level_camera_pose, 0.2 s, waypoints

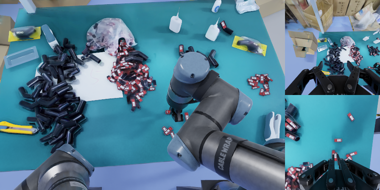R 121 705 241, 1 100 0, 9 0 -100, 13. L -371 339 297, 2 88 47, 100 -3 3, 88. Camera 752, 1 92 39, 100 -1 0
R530676310501600500509500400013 L407585324502588547600497503088

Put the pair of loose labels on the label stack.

R530677312501600500503500400013
